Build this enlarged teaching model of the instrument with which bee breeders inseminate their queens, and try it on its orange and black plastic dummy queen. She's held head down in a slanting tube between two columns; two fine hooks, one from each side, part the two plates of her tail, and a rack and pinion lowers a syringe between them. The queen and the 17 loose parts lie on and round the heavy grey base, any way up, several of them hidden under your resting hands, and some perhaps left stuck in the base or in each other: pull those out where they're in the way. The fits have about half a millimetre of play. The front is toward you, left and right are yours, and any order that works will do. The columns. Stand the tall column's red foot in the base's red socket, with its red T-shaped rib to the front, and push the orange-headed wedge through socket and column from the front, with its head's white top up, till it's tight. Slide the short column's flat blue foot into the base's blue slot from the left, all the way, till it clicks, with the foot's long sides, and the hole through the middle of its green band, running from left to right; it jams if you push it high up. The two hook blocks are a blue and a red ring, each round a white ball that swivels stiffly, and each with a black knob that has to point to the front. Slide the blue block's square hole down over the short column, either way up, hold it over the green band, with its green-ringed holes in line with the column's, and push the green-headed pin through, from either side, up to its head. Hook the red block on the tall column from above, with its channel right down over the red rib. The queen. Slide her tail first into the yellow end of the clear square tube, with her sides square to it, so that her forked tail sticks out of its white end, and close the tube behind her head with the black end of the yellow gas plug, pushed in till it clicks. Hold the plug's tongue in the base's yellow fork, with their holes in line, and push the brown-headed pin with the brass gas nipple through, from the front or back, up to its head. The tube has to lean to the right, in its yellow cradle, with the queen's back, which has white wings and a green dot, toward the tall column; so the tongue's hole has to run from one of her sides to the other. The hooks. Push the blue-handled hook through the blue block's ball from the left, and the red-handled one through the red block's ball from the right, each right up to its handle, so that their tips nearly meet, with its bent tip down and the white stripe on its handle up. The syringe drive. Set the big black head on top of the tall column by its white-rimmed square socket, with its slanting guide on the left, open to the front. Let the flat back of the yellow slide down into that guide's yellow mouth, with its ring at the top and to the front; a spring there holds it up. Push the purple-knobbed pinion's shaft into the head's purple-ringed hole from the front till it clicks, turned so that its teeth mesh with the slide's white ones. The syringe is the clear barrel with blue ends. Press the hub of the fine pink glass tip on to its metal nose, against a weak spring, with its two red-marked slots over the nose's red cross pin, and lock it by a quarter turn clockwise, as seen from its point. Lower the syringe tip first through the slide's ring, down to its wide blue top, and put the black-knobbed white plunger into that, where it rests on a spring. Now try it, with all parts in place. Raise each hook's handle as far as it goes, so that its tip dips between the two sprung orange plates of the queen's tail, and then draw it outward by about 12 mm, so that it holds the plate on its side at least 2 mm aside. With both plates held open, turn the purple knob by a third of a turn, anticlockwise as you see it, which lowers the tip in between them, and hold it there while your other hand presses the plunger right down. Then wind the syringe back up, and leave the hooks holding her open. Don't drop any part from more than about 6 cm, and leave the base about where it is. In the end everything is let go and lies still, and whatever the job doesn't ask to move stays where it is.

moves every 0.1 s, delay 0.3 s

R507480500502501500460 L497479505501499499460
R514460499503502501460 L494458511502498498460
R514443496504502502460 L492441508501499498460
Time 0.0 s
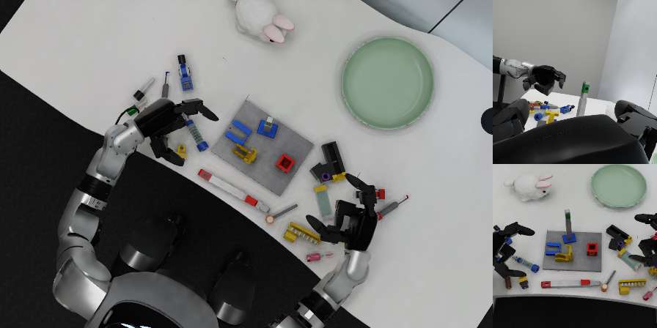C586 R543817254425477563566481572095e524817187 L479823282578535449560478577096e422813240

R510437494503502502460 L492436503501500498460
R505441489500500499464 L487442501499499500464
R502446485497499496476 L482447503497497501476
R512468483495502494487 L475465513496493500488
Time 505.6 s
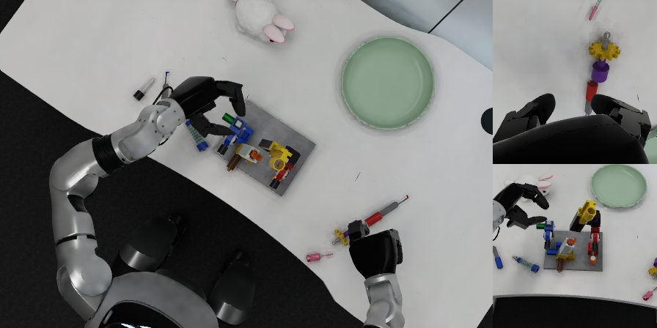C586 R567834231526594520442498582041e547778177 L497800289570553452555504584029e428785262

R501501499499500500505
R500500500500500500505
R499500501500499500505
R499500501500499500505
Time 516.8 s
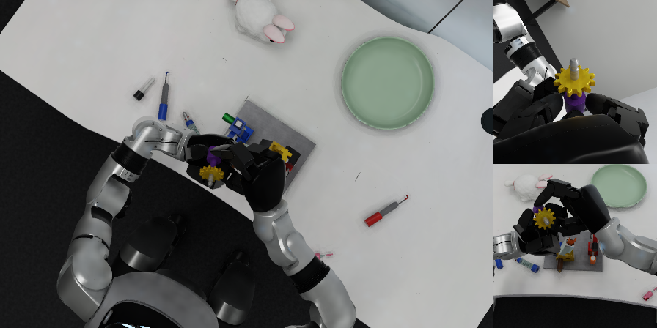C586 R490774270417523551509415552026e541786204 L490774271503401485599505488023e439803254

R499500499500500500506
R499500499500500500506
R499500500500500500506
R500500500500500500505
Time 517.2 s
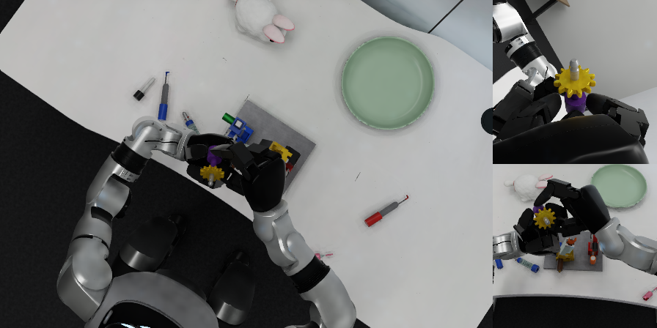C586 R490774270417523551509415552028e541786204 L490775271503401485599505488023e439803254

R500500500500500500505
R501500500500500500505
R500500500500500500505
R508498496500500500505 L491500503505496501490
R515496491500500500505 L482500506511492503490
R520494487500499501505 L475501507516489506490
R519494485500498501505 L473504505517488508490
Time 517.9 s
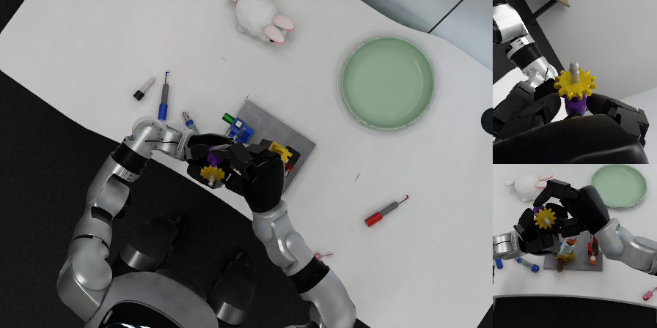C586 R491774269417523551508415552029e541786203 L490775271504402483599506489023e437803254

R539497479499498503505 L470505504520487511490
R558500472498498505505 L468505502523486512490
R566498460500498502505 L467505500528486516490
R562492452503497499505 L467505498530486519490
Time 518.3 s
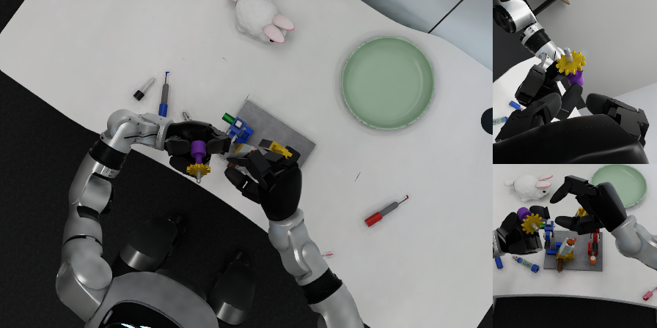C586 R500773264417523551509416553029e545784194 L481776273518408465598517506023e427800255

R537491466504497499505 L468505496532488522490
R514492484504497501505 L471506494531489523490
R501495496502498501505 L474507494531491524490
R501499498500500501505 L477508494531493526490
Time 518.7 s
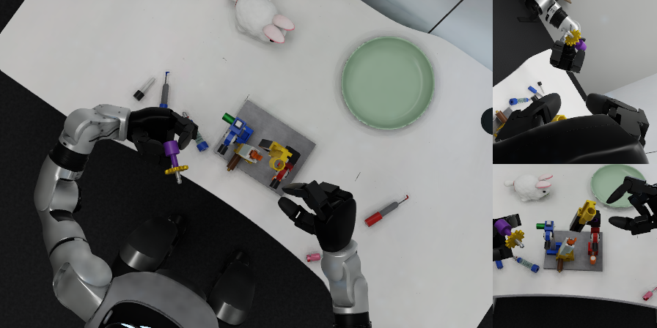C586 R523774251418524552509416554029e547781179 L469778273545433441590532531023e414793252

R501500499500500501505 L480513498530494527490
R501500499500500501505 L482518501530494528490
R501500500500500501505 L484528508530492528490
R501500500500501501505 L484534515531491529490
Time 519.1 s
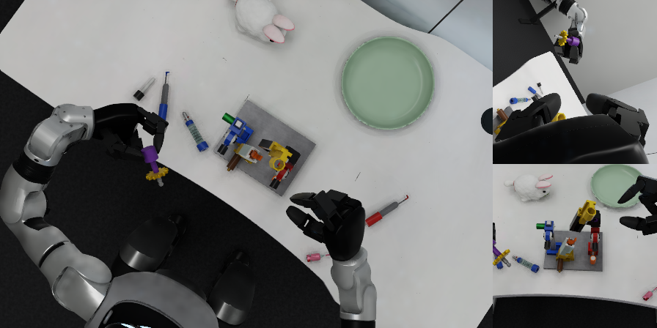C586 R523772250417523550508415552029e547781177 L460781271565475428574543552023e404785248

R501501500500501500505 L485544523532490527490
R500500500500500500505 L484550529533489526490
R500500500500500500505 L484554530536490524490
R500500500500500500505 L484555529537491523490
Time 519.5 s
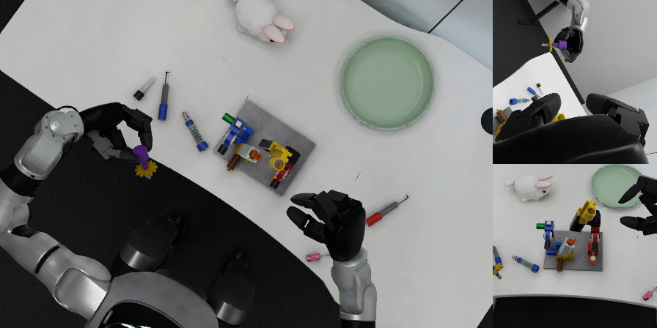C586 R523772250417522551509415552029e547781177 L455793274571523433554544572023e400781244

R500500500500500500505 L486549525539494521490
R500500500500500500505 L488543521541497519490
R500500500500500500505 L492533513542501517490
R500500500500500500505 L496525507543504515490
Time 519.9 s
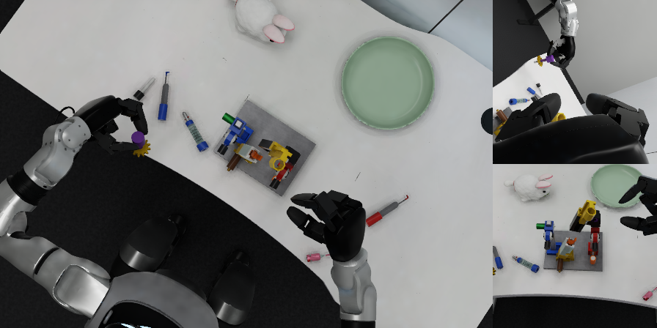C586 R523772250417522551509415552029e547781177 L451812283566563459536521591023e398784241

R500500500500500500505 L504514498543508511490
R500500500500500500505 L509508490543510509490
R500500500500500500505 L515499479542513505490
R500500500500500500505 L519493471542515503490
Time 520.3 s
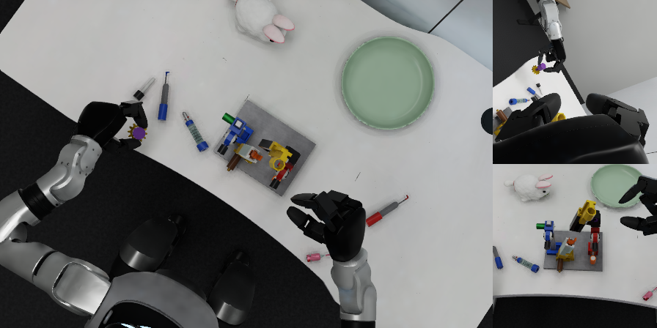C586 R523772250417522551509415552029e547781177 L450823285553585494538483591023e396790236

R500500500500500500505 L524486461541517500490
R500500500500500500505 L527482454540519498490
R500500500500500500505 L534477448538521496490
R500500500500500500505 L540475444536523494490
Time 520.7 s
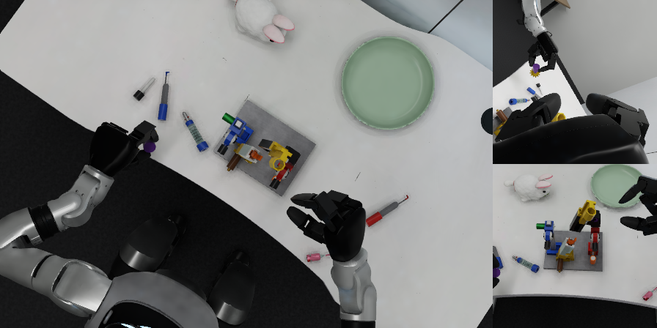C586 R523772250417522551509415552029e547781177 L457821276553581526552445565023e396794230

R500500500500500500505 L554474451529525493490
R500500500500500500505 L564476460523527494490
R500500500500500500505 L567482467519528500490
R500500500500500500505 L564491470517526506490
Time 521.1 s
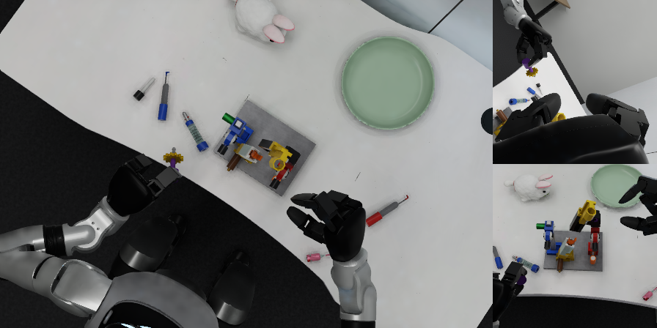C586 R523772250417522551509415552029e547781177 L473812260569560541557421522023e400800230

R500500500500500500505 L551497475516521510490
R500500500500500500505 L541501478516517512490
R500500500500500500505 L529505484516512513490
R500500500500500500505 L524504487516509511490
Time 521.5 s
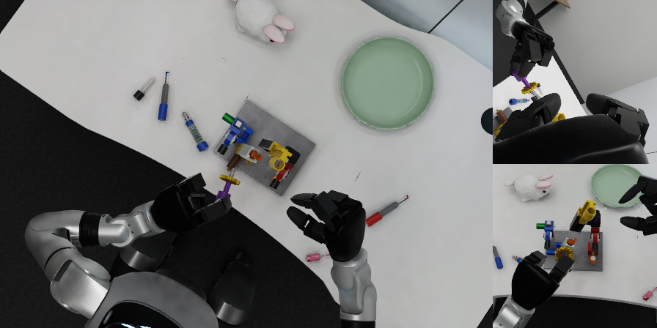C586 R523772250417522551509415552029e547781177 L497803250581551528556419483023e414809239

R500500500500500500505 L513505493510505507490
R500500500500500500505 L504505497504502504490
R500500500500500500505 L499505499
R500500500500500500505 L499502500
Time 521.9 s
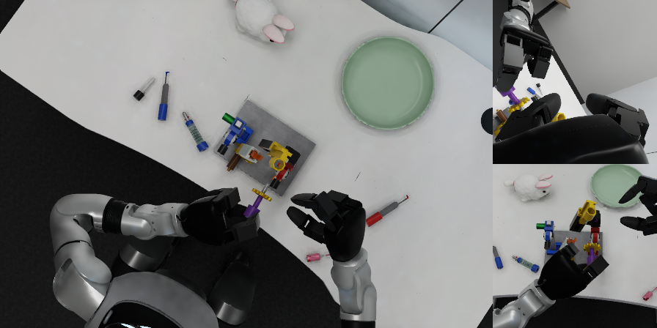C586 R523772250417522551509415552029e547781177 L507803245579555527561431462023e423809246

R500500500500500500505
R500500500500500500505
R500500500500500500505
R500500500500500500505 L503501507
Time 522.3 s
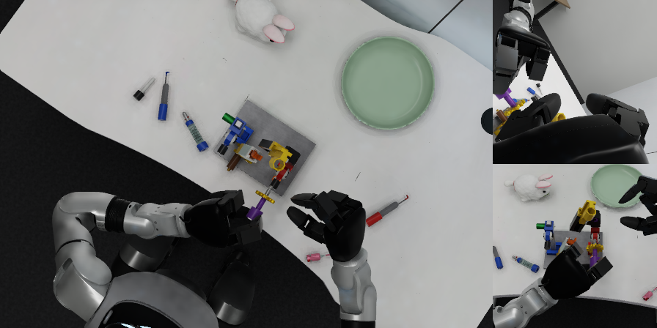C586 R523772250417522551509415552029e547781177 L507804245578557527563432461023e424809246

R500500500500500500505 L508500513
R500500500500500500505 L511500519499501500490
R500500500500500500505 L511500520
R500500500500500500505 L507500514
R500500500500500500505 L506499513
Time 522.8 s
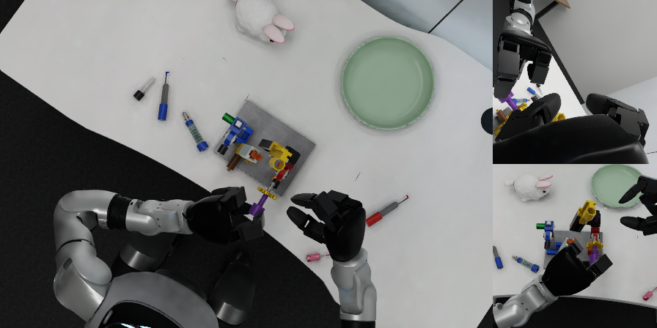C586 R523772250417522551509415552029e547781177 L509804248578556527563433460023e425808247

R500500500500500500505 L506498512498500500490
R500500500500500500505 L507497513
R500500500500500500505 L505498510
R500500500500500500505 L505498508
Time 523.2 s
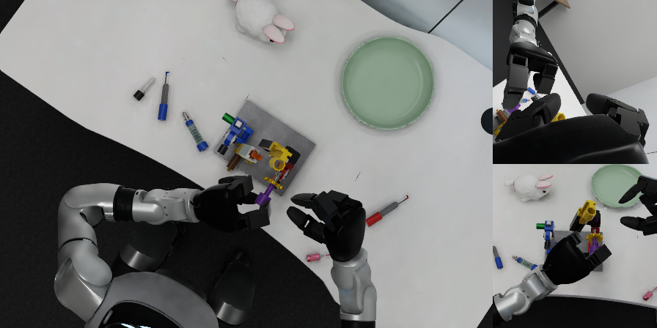C586 R523772250417522551509415552029e547781177 L511805252578557526563433460023e428807250

R500500500500500500505 L504497508
R500500500500500500505 L504496507
R500500500500500500505 L503497507
R500500500500500500505 L503497506
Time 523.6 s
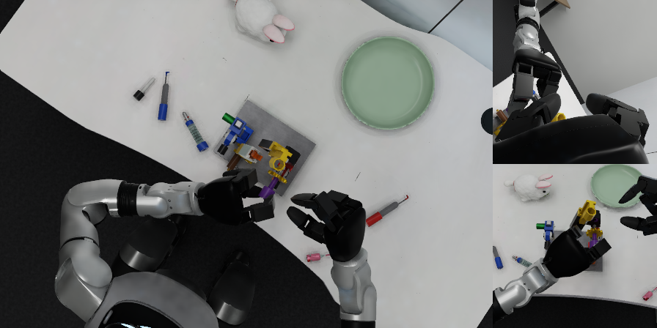C586 R523772250417522551509415552029e547781177 L513805255577558525563433461023e429806251

R500500500500500500505 L503496506
R500500500500500500505 L503496505
R500500500500500500505 L503496506
R500500500500500500505 L502496505
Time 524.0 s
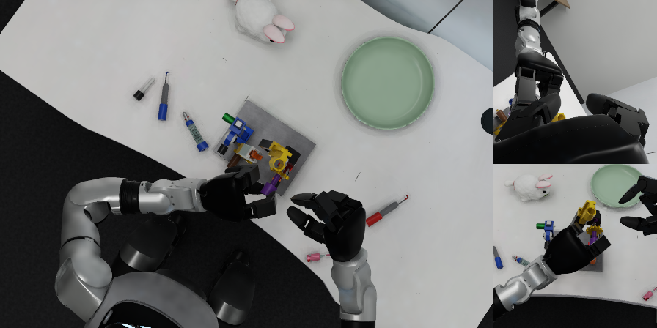C586 R523772250417522551509415552029e547781177 L513805256577558525563433461023e430806251

R500500500500500500505 L501496504
R500500500500500500505 L501496504
R500500500500500500505 L501496504
R500500500500500500505 L501496504
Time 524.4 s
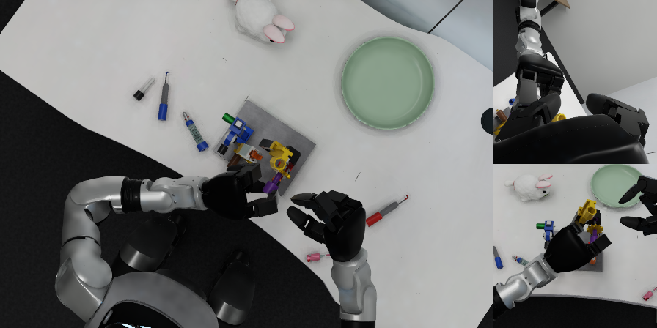C586 R523772250417522551509415552029e547781177 L514805257577558525563433461023e431805252

R500500500500500500505 L501496504
R500500500500500500505 L500496503
R500500500500500500505 L500497503
R500500500500500500505 L500497503
R500500500500500500505 L500497502
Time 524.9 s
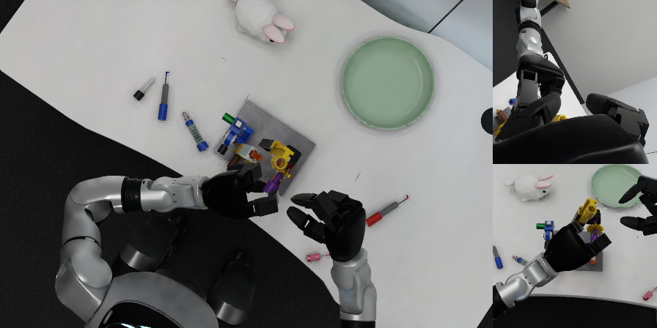C586 R523772250417522551509415552029e547781177 L514805257577558524563433461023e431805252

R500500500500500500505 L500498502
R500500500500500500505 L500499502
R500500500500500500505
R500500500500500500505
R500500500500500500505 L499498500500500500490
R500500500500500500505 L498497498499500501490
R500500500500500500505 L497497496
R500500500500500500505 L497498495499501502490
R500500500500500500505 L498502493499503503490
R500500500500500500505 L499502493499503502490
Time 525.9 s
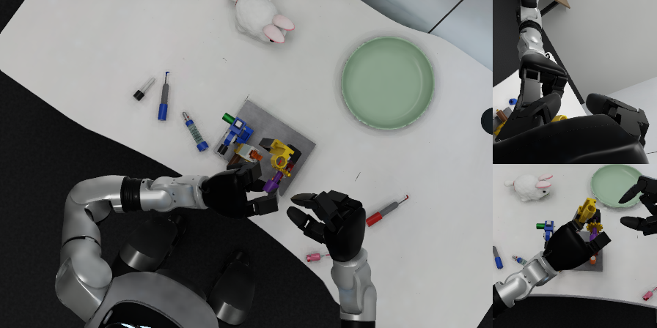C586 R523772250417522551509415552029e547781177 L514803258577558526563432463023e431805252

R500500500500500500505 L499503494499503502490
R500500500500500500505 L499503494
R500500500500500500505 L500503494
R500500500500500500505 L500503494
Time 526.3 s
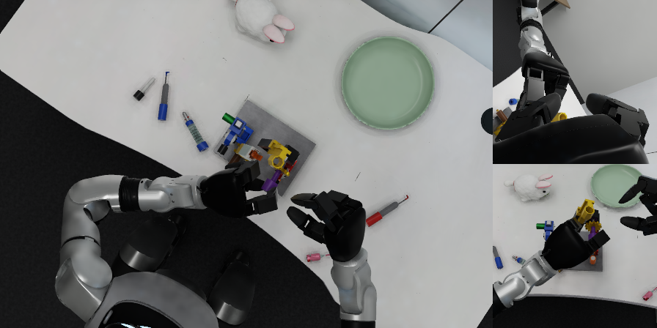C586 R523772250417522551509415552029e547781177 L513803258577559526564433463023e430805252

R500500500500500500505 L500503494
R500500500500500500505 L500503495
R500500500500500500505 L500503496
R500500500500500500505 L500503498
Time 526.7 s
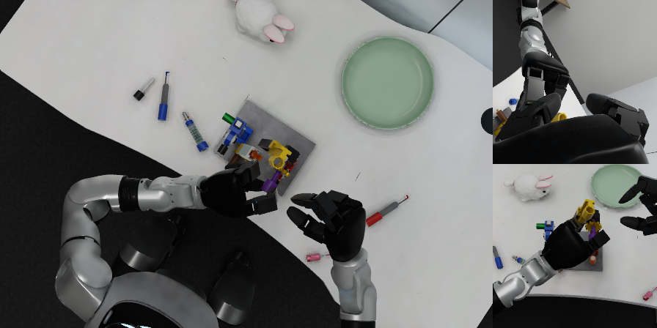C586 R523772250417522551509415552029e547781177 L513803257577559525564433463023e430805252

R500500500500500500505 L500503498
R500500500500500500505 L500502499
R500500500500500500505
R500500500500500500505
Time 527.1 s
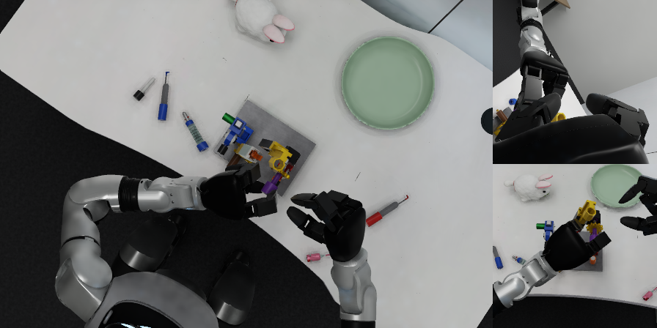C586 R523772250417522551509415552029e547781177 L513803256577560524564433462023e430805252

R500500500500500500505 L498502499501499499490
R500500500500500500505 L497503499502500498490
R500500500500500500505 L498501499502500497490
R500500500500500500505
R500500500500500500505
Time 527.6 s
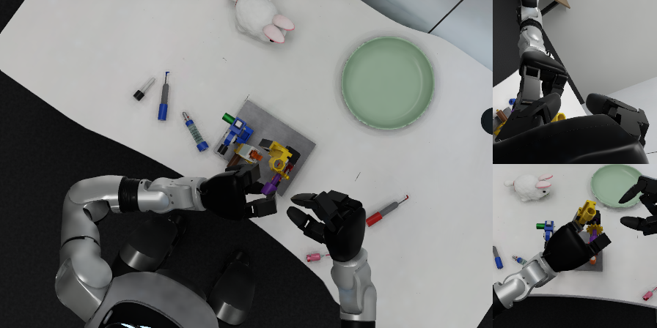C586 R523772250417522551509415552029e547781177 L513804256577560523564433462023e430805252

R500500500500500500505
R500500500500500500505 L501500502
R500500500500500500505 L502501503
R500500500500500500505 L502501505
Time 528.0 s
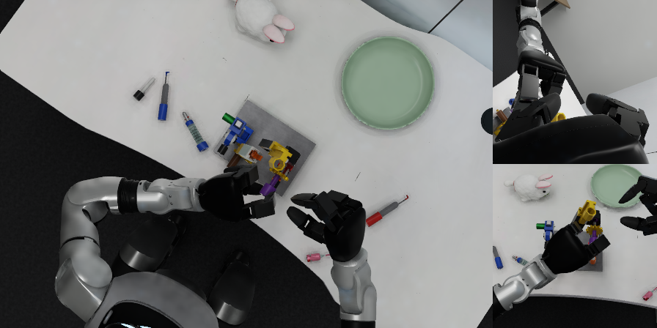C586 R523772250417522551509415552029e547781177 L513804256578558524562432461023e430805251

R500500500500500500505 L503499504
R500500500500500500505 L503498504
R500500500500500500505 L503498504
R500500500500500500505 L502498504
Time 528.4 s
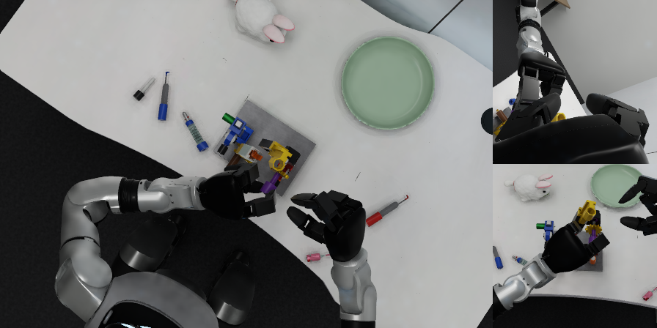C586 R523772250417522551509415552029e547781177 L513805257578558525563433461023e430805251

R500500500500500500505 L502497503
R500500500500500500505 L501497503
R500500500500500500505 L501497503
R500500500500500500505 L501497503
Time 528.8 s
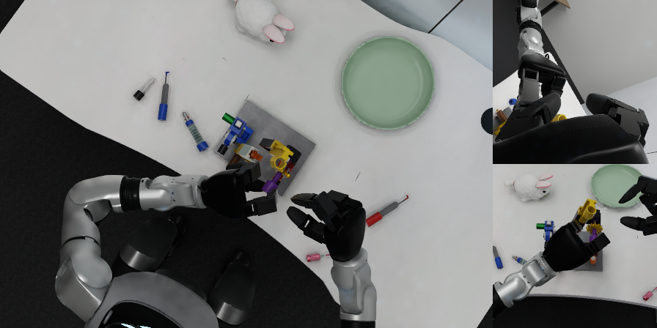C586 R523772250417522551509415552029e547781177 L514805257578558524562433460023e430805252

R500500500500500500505 L501497503
R500500500500500500505 L500497503
R500500500500500500505 L500498503
R500500500500500500505 L500498503
R500500500500500500505 L500498502
R500500500500500500505 L500498502
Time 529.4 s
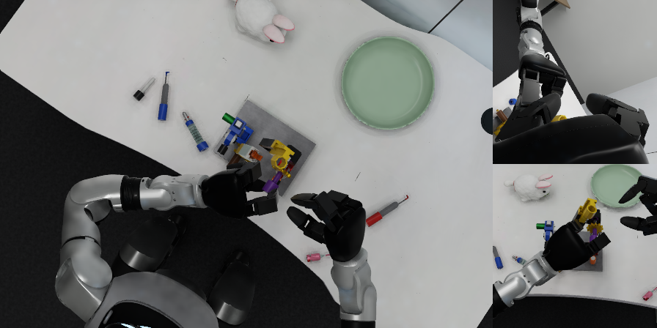C586 R523772250417522551509415552029e547781177 L514804257578558523562433461023e431805252

R500500500500500500505 L500499502
R500500500500500500505 L500499502
R500500500500500500505 L500499502
R500500500500500500505
R500500500500500500505
R500500500500500500505
R500500500500500500505 L499500499
R500500500500500500505 L498501497
R500500500500500500505 L497502496500499500490
R500500500500500500505 L496504494500499500490
R500500500500500500505 L497505494
R500500500500500500505 L498505494
R500500500500500500505 L499505494
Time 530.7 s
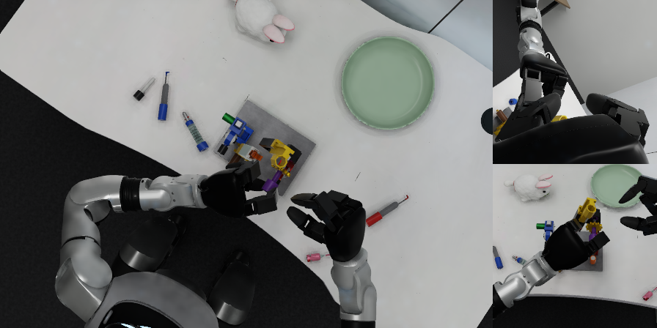C586 R523772250417522551509415552029e547781177 L513804258578557526562431462023e430805252

R500500500500500500505 L499505494
R500500500500500500505 L499505493
R500500500500500500505 L499505494
R500500500500500500505 L499505494
R500500500500500500505 L500505495
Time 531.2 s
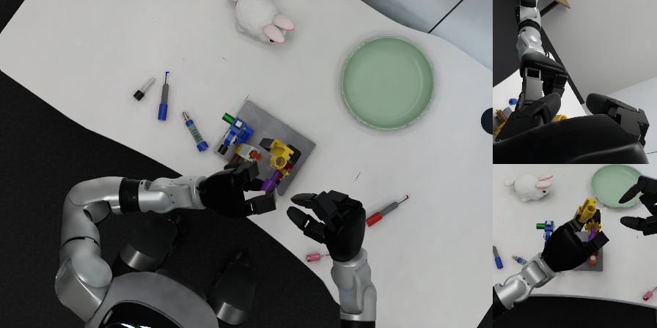C586 R523772250417522551509415552029e547781177 L513804258578556526562431463023e430806251

R500500500500500500505 L500504495
R500500500500500500505 L500503496
R500500500500500500505 L500501497
R500500500500500500505
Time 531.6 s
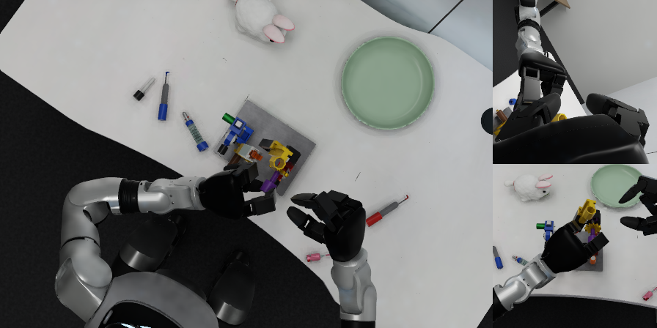C586 R523772250417522551509415552029e547781177 L513804257578557526563432462023e430806251

R500500500500500500505
R500500500500500500505
R500500500500500500505 L501500502
R500500500500500500505 L502500503
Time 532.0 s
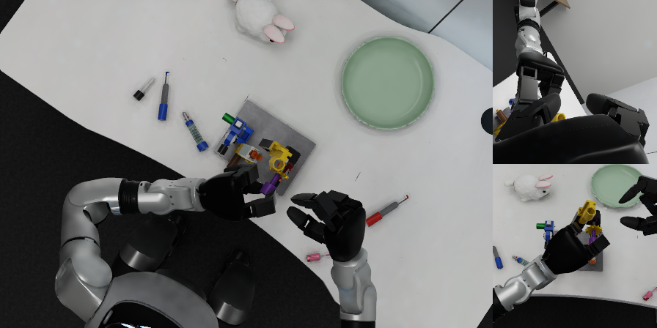C586 R523772250417522551509415552029e547781177 L513805256578558525563432462023e430806251

R500500500500500500505 L503500504
R500500500500500500505 L503499505
R500500500500500500505 L503498505
R500500500500500500505 L504498505
R500500500500500500505 L503498505
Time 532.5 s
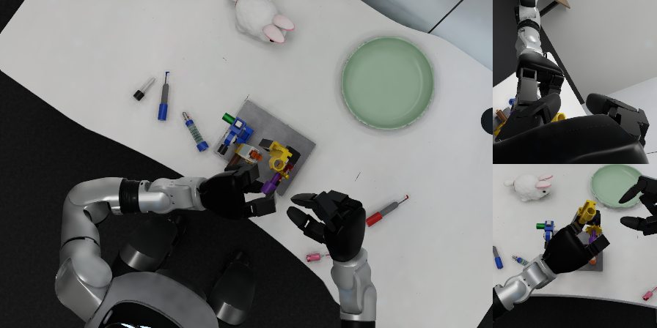C586 R523772250417522551509415552029e547781177 L513805257577558525563433461023e430806251

R500500500500500500505 L502497504
R500500500500500500505 L501497504
R500500500500500500505 L501497505
R500500500500500500505 L501497504
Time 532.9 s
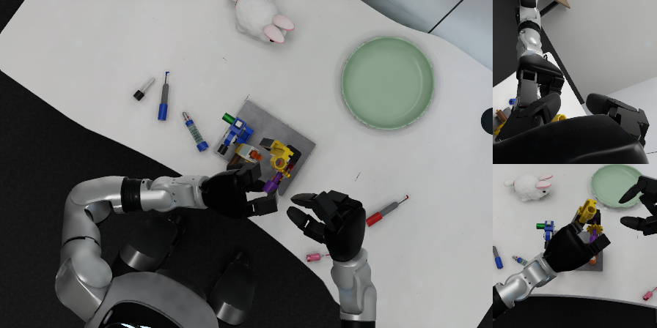C586 R523772250417522551509415552029e547781177 L514806257578558524562433461023e431806251

R500500500500500500505 L501497504
R500500500500500500505 L500498504
R500500500500500500505 L500498504
R500500500500500500505 L500498503
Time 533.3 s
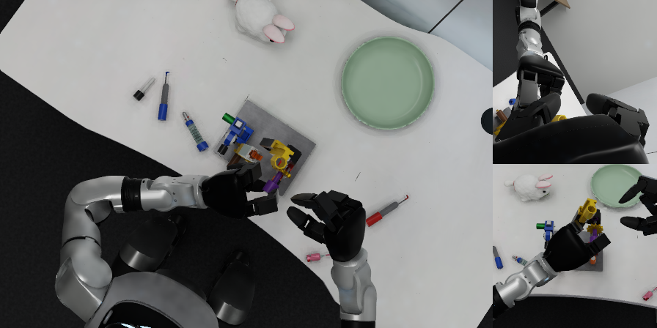C586 R523772250417522551509415552029e547781177 L514805257578558524563432461023e431806251

R500500500500500500505 L500498503
R500500500500500500505 L500499503
R500500500500500500505 L500499502
R500500500500500500505 L500499502
R500500500500500500505 L500499502
R500500500500500500505
R500500500500500500505 L499499499
R500500500500500500505 L498500497499498500490
R500500500500500500505 L497500495
R500500500500500500505 L496501493
R500500500500500500505 L497501492
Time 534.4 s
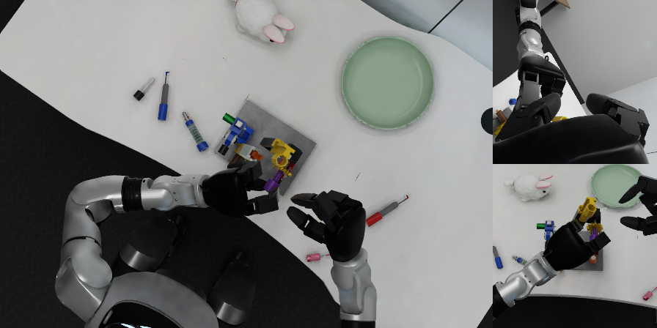C586 R523772250417522551509415552029e547781177 L514805258578558525563432463023e431806251

R500500500500500500505 L498500492
R500500500500500500505 L499500493
R500500500500500500505 L499500493
R500500500500500500505 L500501493500503501490
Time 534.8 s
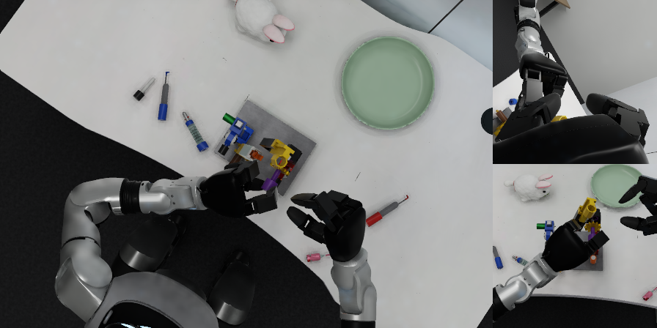C586 R523772250417522551509415552029e547781177 L513804258577557527563431465023e430806251

R500500500500500500505 L501502493500503501490
R500500500500500500505 L501502493500503501490
R500500500500500500505 L501502492500503501490
R500500500500500500505 L501502492500503501490
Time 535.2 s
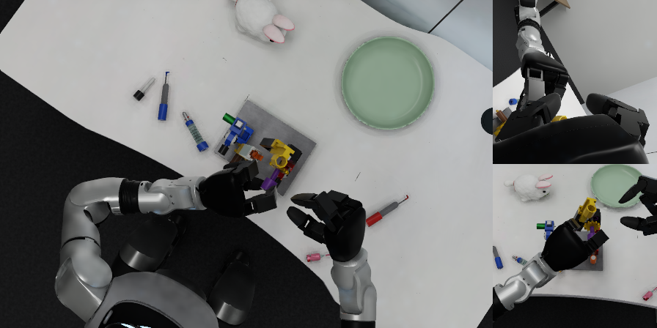C586 R523772250417522551509415552029e547781177 L513803258577557528564431465023e430806251

R500500500500500500505 L501502493500503501490
R500500500500500500505 L500502493500503501490
R500500500500500500505 L500502493500503501490
R500500500500500500505 L500502494
R500500500500500500505 L500503496
R500500500500500500505 L500503498
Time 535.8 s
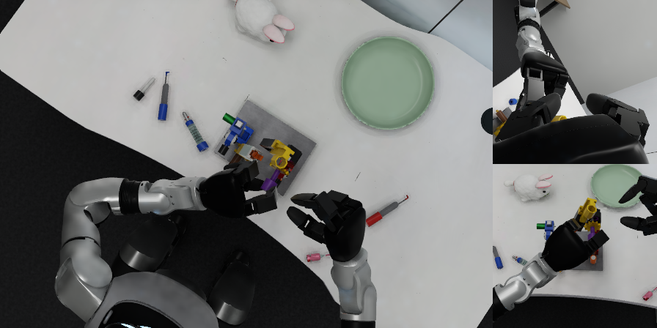C586 R523772250417522551509415552029e547781177 L513803257577557527563431465023e430806251

R500500500500500500505
R500500500500500500505
R500500500500500500505 L501501502
R500500500500500500505 L502501504
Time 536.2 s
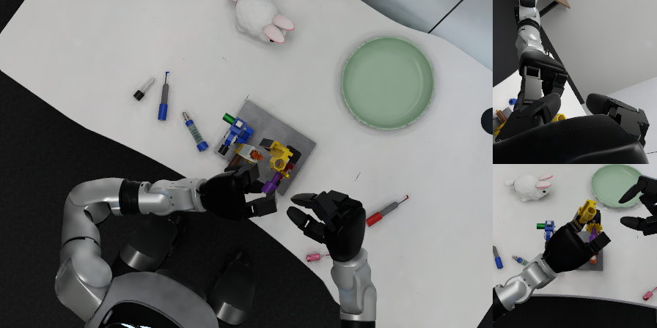C586 R523772250417522551509415552029e547781177 L513803256577558526563432464023e430806251

R500500500500500500505 L503501506
L504499507
L503498505
L502498504
L501498504
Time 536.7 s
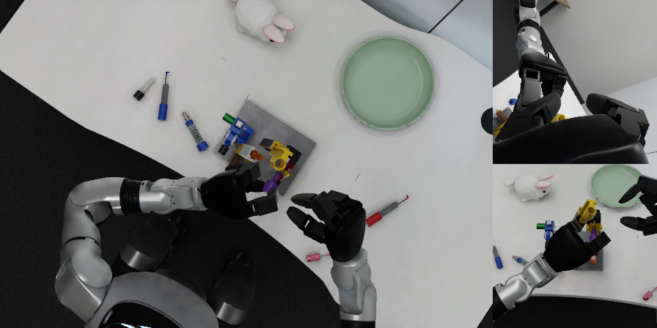C586 R523772250417522551509415552029e547781177 L514804257577558526563432463023e431806251

L501498504
L500498504
L500498504
L500498504
L500498504
L500498503
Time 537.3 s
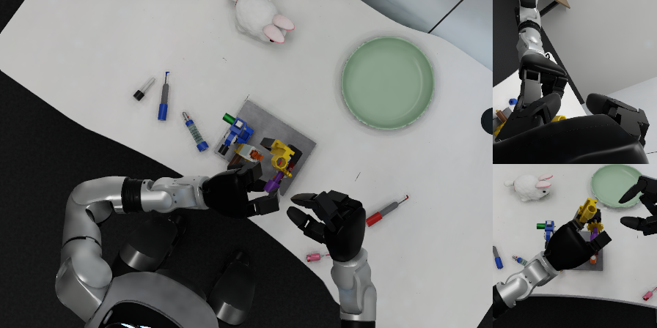C586 R523772250417522551509415552029e547781177 L514804257577558525563432463023e431806251

L500499503
L500499503
L500499503
L500499502
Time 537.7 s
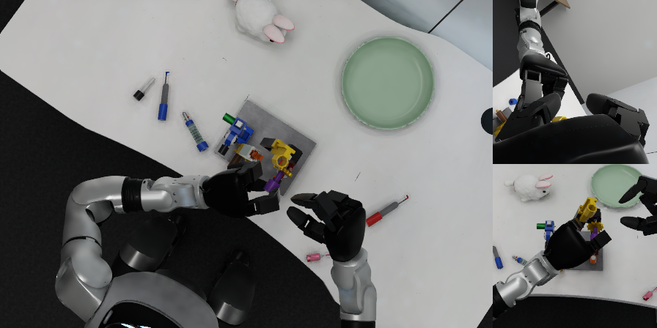C586 R523772250417522551509415552029e547781177 L515804258577558525563432463023e431806251

L500499502
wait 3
L498500497500499499490
L496500493499498499490
L496500493
L498504493
L499509493
L499510493
L500509494500503501490
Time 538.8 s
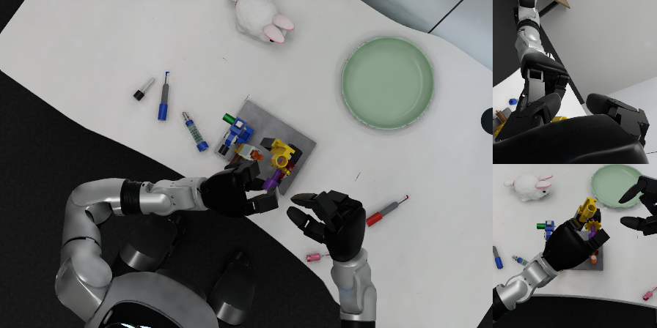C586 R523772250417522551509415552029e547781177 L514803258577557528564431467023e431807251

L501508495500503502490
L502508496500503502490
L503508498500502503490
L503508499499502503490
